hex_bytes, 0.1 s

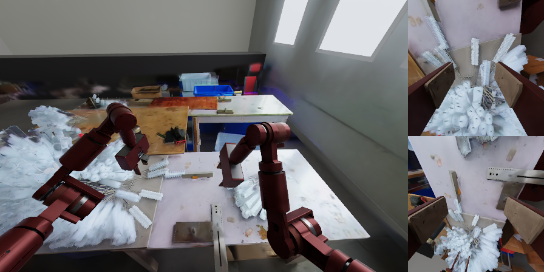R 68 484 354, -23 94 24, 5 26 -96, 70. L -288 492 405, 0 100 0, -18 0 -98, 49. Base. Camera 749, 0 61 79, 100 1 0

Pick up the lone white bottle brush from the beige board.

80080080080080080010C8008008008008008005B780A800800
